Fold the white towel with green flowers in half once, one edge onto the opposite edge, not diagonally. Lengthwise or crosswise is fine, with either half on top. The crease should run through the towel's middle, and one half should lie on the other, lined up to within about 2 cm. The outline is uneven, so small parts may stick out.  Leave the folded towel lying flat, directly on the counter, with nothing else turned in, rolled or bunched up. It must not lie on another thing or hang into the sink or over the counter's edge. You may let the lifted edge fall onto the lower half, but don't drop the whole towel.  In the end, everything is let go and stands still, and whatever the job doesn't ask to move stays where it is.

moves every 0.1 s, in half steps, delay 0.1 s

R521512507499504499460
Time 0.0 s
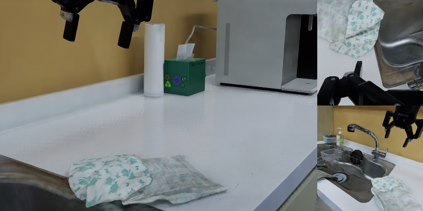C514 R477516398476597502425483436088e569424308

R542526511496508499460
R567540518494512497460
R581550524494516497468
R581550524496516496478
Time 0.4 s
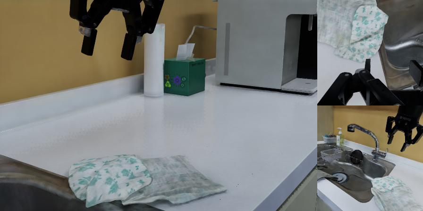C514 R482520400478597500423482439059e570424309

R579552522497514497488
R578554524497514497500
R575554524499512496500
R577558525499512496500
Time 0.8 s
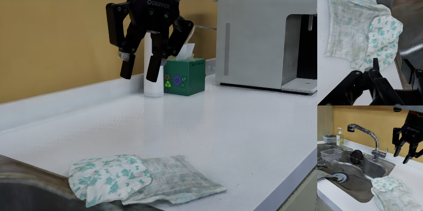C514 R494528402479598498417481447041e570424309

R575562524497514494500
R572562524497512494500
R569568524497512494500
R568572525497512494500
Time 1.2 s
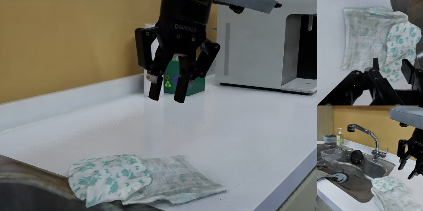C514 R504537405480598496413481455041e569424311

R564570524497512494500
R545550517499508496500
R535544515499508499500
R528538514499506499500
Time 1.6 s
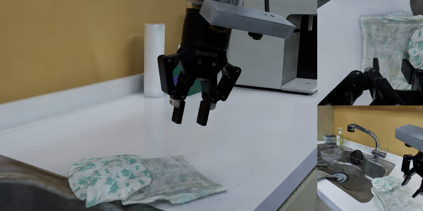C514 R512546407483598495410482461041e567424315

R527538513500506500500
R524536513499506501500
R520530511
R514520508
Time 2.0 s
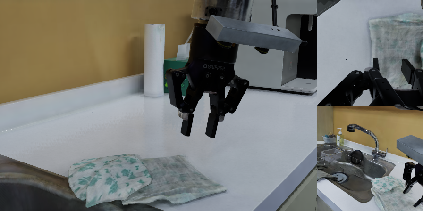C514 R516552408484599495408483464041e565424317

R511516508500504500500
R509514508
R510516507
R511518508500504503500
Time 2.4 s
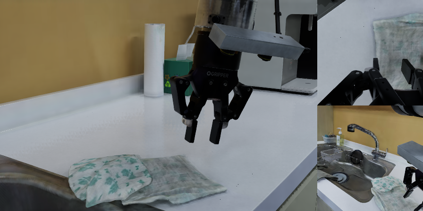C514 R518554408485599494408483465041e563424319

R511520508
R510514507
R507508507
R504504507
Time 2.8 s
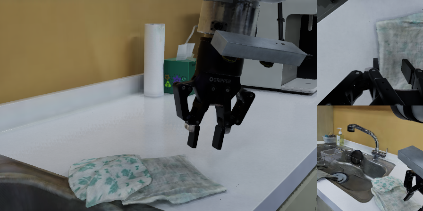C514 R519557409484599494407483467041e562424321

R503500506
R503500506
R503500506
R503500506
R503500506
R504500504
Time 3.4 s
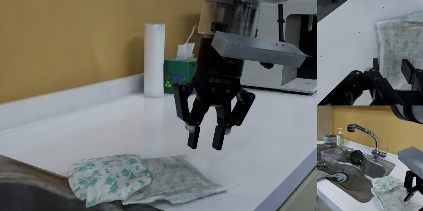C514 R519557409484599494407483467041e562424321

hold
hold
hold
hold
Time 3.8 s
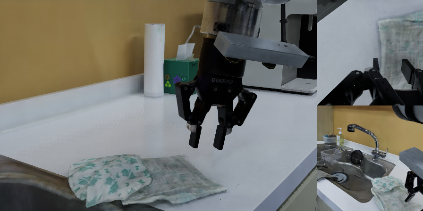C514 R519557410483598494407482467041e562424321

hold
R499510499
R499520501
R499536501
R497544503
R497540503
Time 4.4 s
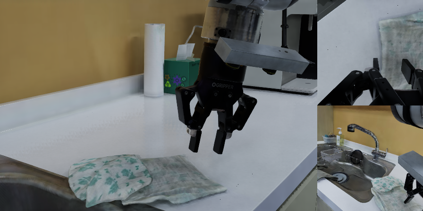C514 R519560410482598495407482467041e561424322

R494536503
R492530503
R490526501
R490518501
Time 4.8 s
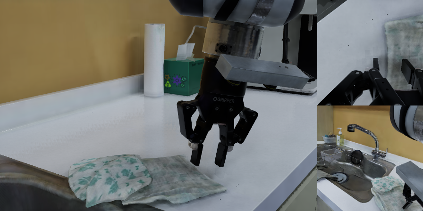C514 R520565410483598494407482467041e557425326

R490516501
R490516501
R489516503
R489518500
